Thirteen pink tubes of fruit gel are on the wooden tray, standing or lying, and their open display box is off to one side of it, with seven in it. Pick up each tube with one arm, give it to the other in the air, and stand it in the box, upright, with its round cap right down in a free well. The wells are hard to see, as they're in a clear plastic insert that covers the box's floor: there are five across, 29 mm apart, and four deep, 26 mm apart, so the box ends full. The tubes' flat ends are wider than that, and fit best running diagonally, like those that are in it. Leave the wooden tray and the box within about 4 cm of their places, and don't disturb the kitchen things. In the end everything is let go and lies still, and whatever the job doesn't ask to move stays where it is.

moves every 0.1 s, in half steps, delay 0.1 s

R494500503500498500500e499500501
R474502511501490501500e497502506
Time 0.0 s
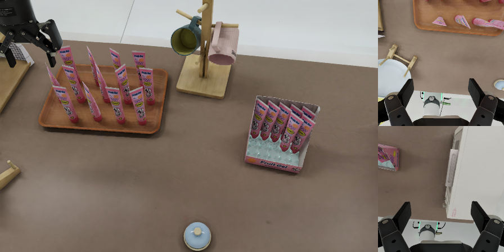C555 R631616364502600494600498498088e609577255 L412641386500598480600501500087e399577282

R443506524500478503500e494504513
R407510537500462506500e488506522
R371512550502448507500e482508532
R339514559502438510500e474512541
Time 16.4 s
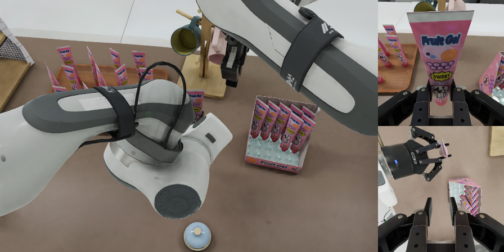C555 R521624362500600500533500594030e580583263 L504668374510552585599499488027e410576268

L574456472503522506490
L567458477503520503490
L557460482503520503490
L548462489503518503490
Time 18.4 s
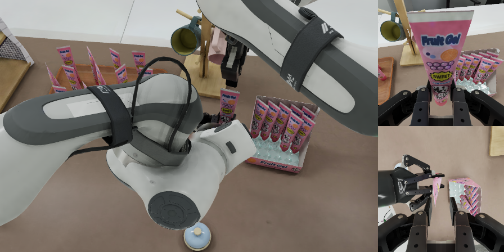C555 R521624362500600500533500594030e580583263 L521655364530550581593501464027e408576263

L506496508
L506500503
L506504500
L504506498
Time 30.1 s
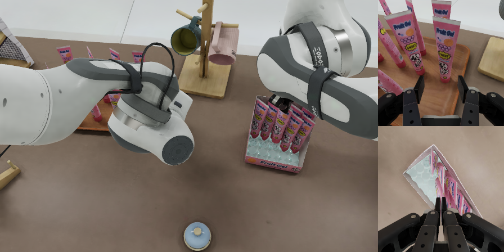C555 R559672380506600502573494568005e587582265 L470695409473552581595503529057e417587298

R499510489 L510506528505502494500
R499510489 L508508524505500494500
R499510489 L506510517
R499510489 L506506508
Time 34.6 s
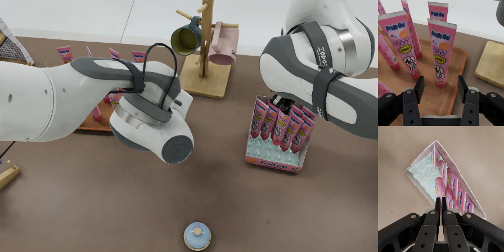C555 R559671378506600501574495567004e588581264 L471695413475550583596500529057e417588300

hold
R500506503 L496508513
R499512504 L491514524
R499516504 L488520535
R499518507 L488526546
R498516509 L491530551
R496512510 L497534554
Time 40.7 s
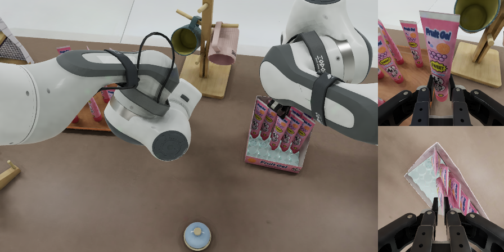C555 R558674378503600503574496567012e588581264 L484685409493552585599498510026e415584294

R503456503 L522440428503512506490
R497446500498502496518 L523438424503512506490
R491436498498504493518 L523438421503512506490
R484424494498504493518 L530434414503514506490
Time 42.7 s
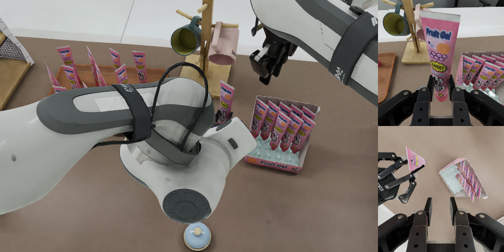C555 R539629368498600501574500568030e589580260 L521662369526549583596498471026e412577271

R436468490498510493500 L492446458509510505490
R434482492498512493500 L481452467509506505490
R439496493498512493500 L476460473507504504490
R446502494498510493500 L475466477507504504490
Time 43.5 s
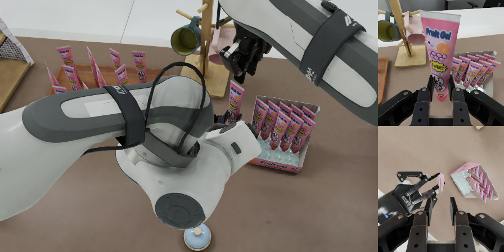C555 R526623363498600500574501567030e583582262 L525657365532548581593498464026e410576268

R473504500500510494500 L468472487507500504490
R473504500500510494500 L470472489507500504490
R472506499500510494500 L473470489506500503490
R475506501500510494500 L478468491
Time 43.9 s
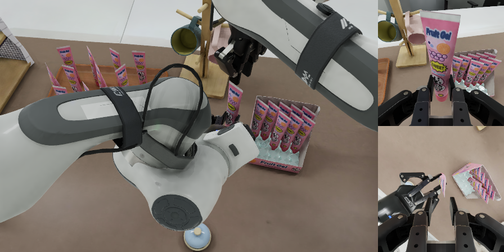C555 R523623362498600500575501567030e583582261 L523657364532548581593500463026e410576266

R480506504500510494500 L487472494
R483506506500508494500 L494480497
R488504508500508494500 L500492500
R488504508500508494500 L504502501
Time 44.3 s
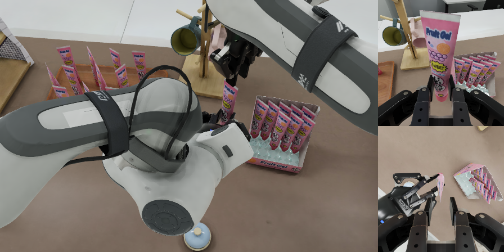C555 R522623361498600500575501566030e582582261 L520653363532546583593501463026e407576262

R488506508500508494500 L506508503
R488506508498508493500 L507508504
R489506509500508494500 L507508504
R493504510500506494500 L507506504
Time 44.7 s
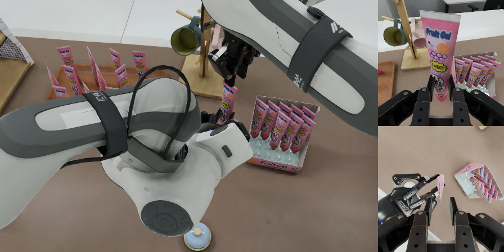C555 R521623361499600500576501565030e581583262 L520652362532546583593501464026e407576261

R499502510 L507506504
R505498507 L507506504
R507496504 L507506504
R508494500 L507502504
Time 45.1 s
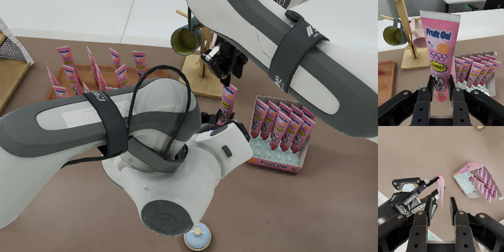C555 R519624362502600500577499563030e578584264 L520653363532546583593501464026e407576261

R506496497 L507498504
R503498494 L507496504
R501500493 L506494503
R501500493 L504496501
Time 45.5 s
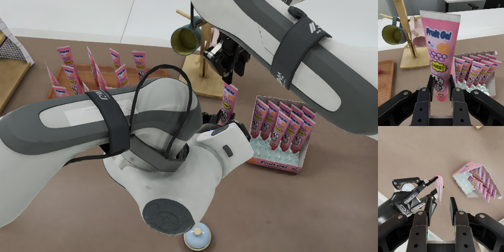C555 R520624363502600500578499563030e578584264 L521653363532547582593501464026e407576262

R501500493
R501500493
R500500494
R500500494
R500502494
R500502494
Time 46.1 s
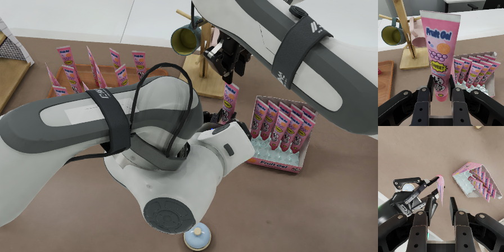C555 R520623363501600500578499563030e578584264 L521653363532547582593501463026e408576262

R500504494
R500504497
hold
hold
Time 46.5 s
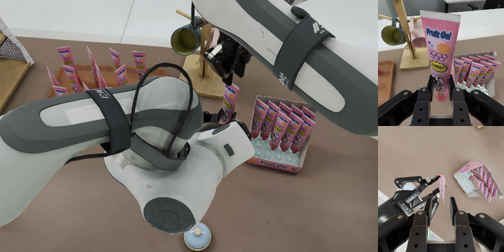C555 R520624362501600500577499563030e578584264 L521653363532547582593501463026e408576262

hold
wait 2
R500504506499498501500
R500510508497496503500
R501518511496496502500
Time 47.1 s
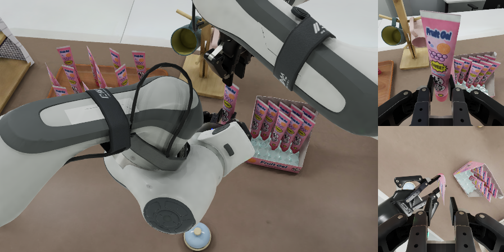C555 R520624362501600499577500564030e579584264 L521653363532547582593501463026e408576262

R501524514493496502500
R501528514494496500500
R499532516
R498526514
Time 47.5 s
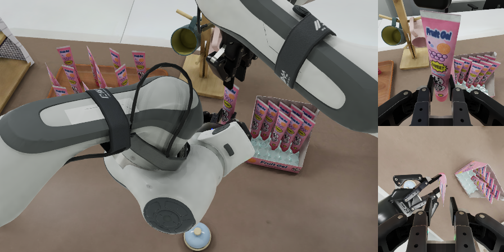C555 R521626361500600496575502566030e579584264 L521653363532547582593501463026e408576262

R495526514
R495524514
R495520514
R496520513
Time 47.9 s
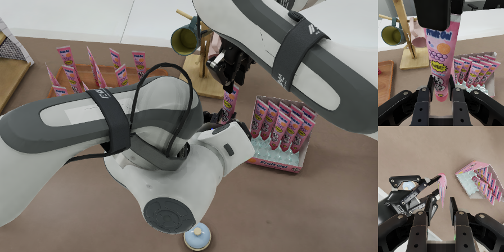C555 R521629362500600496575503566030e579584264 L521653363532547582593501463026e408576262

R498518511
R498518511
R498516509
R498512509500502500482
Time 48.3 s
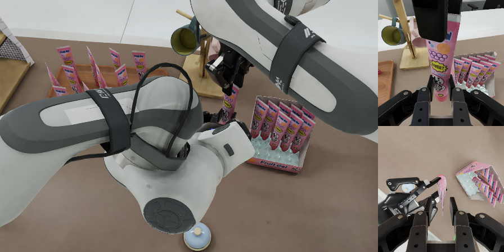C555 R521632362500600495575503566030e579584264 L521653363532547582593501463026e408576262

R499508507500502500482
R499504507501502501483
R499502507
R499502507
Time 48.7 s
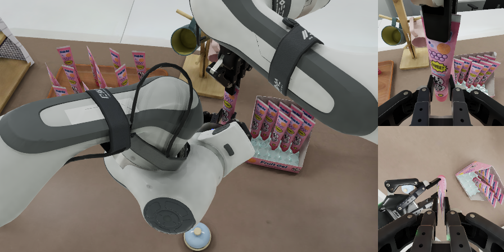C555 R521633362500600495575503566012e579584264 L521653363532547582593501463026e408576262

R499500504
R499500504
hold
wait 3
R501500501500500500488
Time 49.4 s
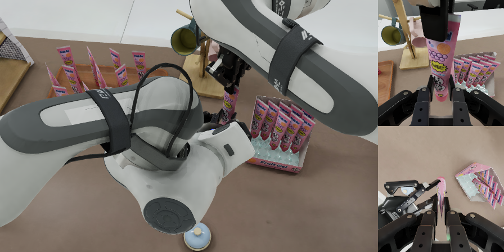C555 R520633363500600496575503566012e579584264 L521653363532547582593501463026e408576262

R501500501500500500488
R501500501500500500488
R500500500500500500495
R500500500500500500495
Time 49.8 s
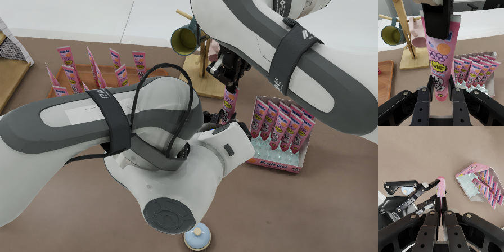C555 R520633363500600496575503566005e579584264 L521653363532547582593501463026e408576262

R500500500500500500495
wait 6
L500500500500500500532
L500500500500500500532
L500500500500500500532
L500500500500500500522
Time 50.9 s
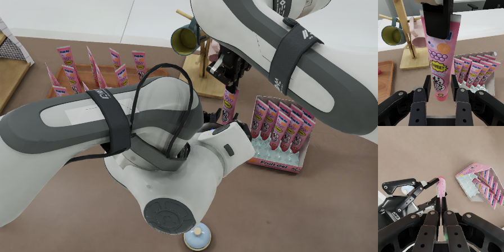C555 R520633363500600496575503566005e579584264 L521653363532547582593501464036e408576262

L500500500500498500508
hold
hold
hold
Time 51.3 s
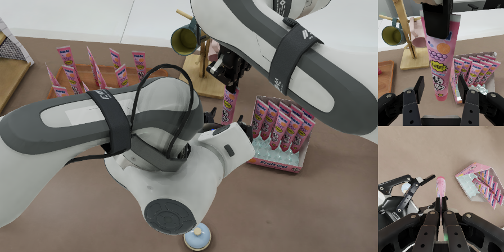C555 R520633363500600496575503566005e579584264 L521653363532547583593501464057e408576262

hold
hold
hold
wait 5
R503500508 L497494492
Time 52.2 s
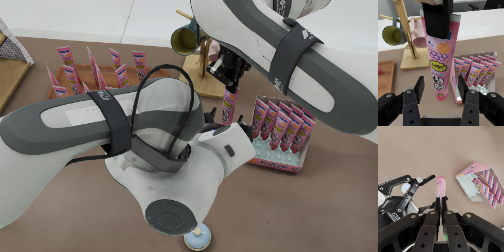C555 R520633363500600496575503566005e579584264 L521653363531547583593501464057e408576262

R506500517 L493488481
R526508531 L479482467
R543516545503500497495 L461476457
R565528548506498497495 L436484472503496503500
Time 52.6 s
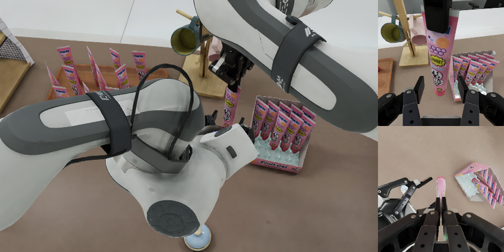C555 R522633364499600496576503565005e579584264 L522654361531548582594500465057e407576261

R576540544506496497495 L419494488504492501500
R584544536507494495495 L408506503503490500500
R590544522507494495495 L403518520501488499500
R596540517510494495495 L401528532500486497500
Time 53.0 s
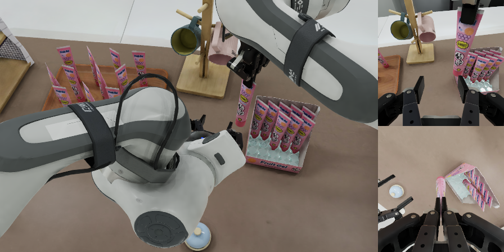C555 R532639372499600498576502564005e582583265 L514655359527548583595502468057e404576256

R598538511510492495495 L403532536500488497500
R574526502508492497495 L428518526501492496500
R559532500507492495495 L429518525501492496500
R548542503507492495495 L428518526503492494500
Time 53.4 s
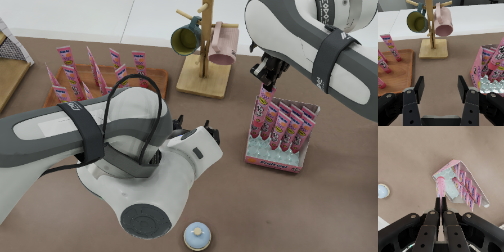C555 R543645374499600501576500565005e587581262 L502661365520550584597502476057e403576256

R547554508507492493495 L418524531504492496500
R539542508505494494495 L433516523504494496500
R531548507504494493495 L430518523501494496500
R523552507504494493495 L430520526501492496500
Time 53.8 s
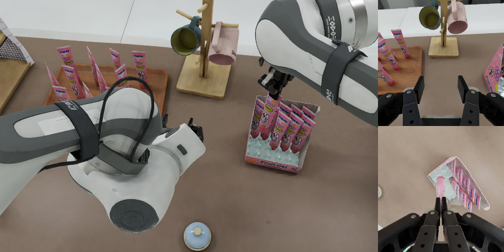C555 R548652375499600502576500565005e590580261 L493666369516550585598502480057e403575256

R517562508505494494495 L419528532501490496500
R517548508505494494495 L435520524501494496500
R516544509504492493495 L435526527501494496500
R513538512504492493495 L433530529501492496500
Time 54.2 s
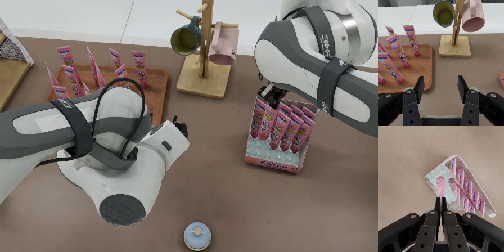C555 R549662375499600502576499564005e590580261 L483670374511550586599502486057e403575257

R512540516504492493495 L425538535500490494500
R511530518503494494495 L440532527498492496500
R511528521503494494495 L439536531498492496500
R511524524503494494495 L437538534500492497500
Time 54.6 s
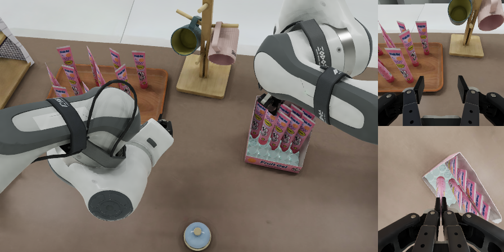C555 R550667374499600502576499565005e590580261 L474675378507550586600502492057e403575259

R508524526504494496495 L427544539500490497500
R507520522504494496495 L442538531500492497500
R504518522503496497495 L441540533500492497500
R504516522 L438540536500492497500
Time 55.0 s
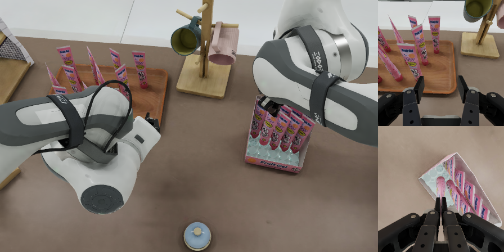C555 R551670376500600503576498565005e589580262 L465679382502550587600502496057e403575262

R504514522 L430544539500490497500
R504512522 L442536531500492497500
R502512521501494499495 L448538528500492497500
R502510521501494499495 L456534528500494497500
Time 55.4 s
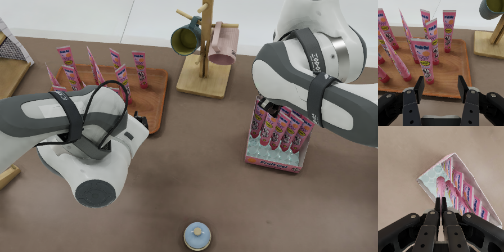C555 R551671376501600503576497565005e588581262 L457685387498550587600502502057e404575267

R501510520 L459532527501496496500
R501510520 L465530527501496496500
R501508520 L474522522
R499508518 L484520521
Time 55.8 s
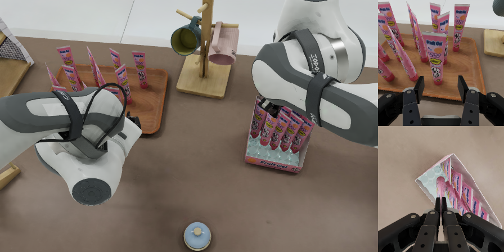C555 R552672377501600503576497565005e588581263 L450689390495550586600502505057e404576271

R499506518 L492518520
R499506518 L495518523
R499506518 L497518524
R499506518 L497518524
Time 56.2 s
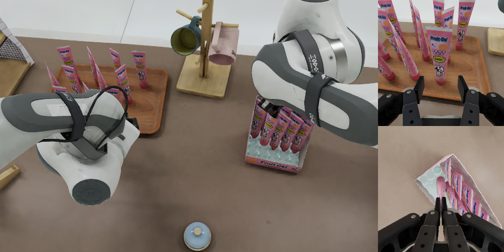C555 R552673377501600503576497566005e587581263 L448692391494550586600502506057e405576273

R501504517 L497518524
R498502514 L497520524
R498498511 L497514521
R496496507 L498510517
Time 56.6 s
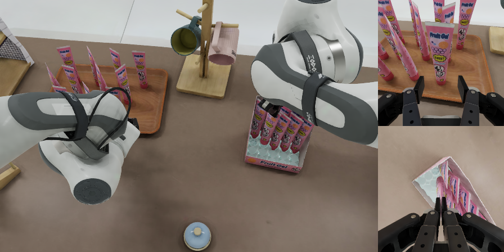C555 R552674379501600504574497567005e586582264 L448694392494550586600502506057e406577276

R497494503 L499506516
R499496499 L498502514
R501496496 L498500514
R503498497 L498500514
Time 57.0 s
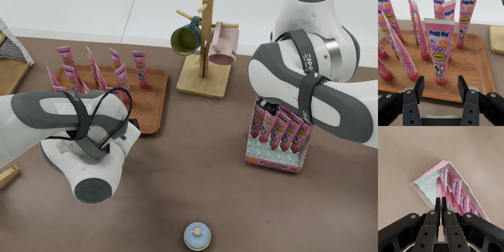C555 R551674380501600504574496567005e585582265 L448695393494550586600502506057e406577277

R503498497 L498502511
R501498496 L499504507
R501498496 L503506503
R500500497 L504504498
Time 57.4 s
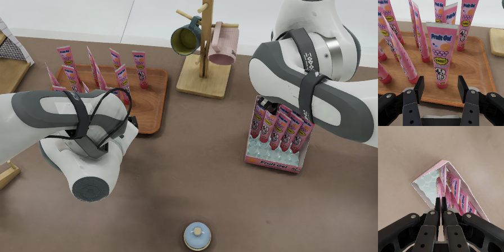C555 R552674380501600504574496567005e585582265 L448695395494549587600500506057e406577278

L503502497
hold
hold
hold
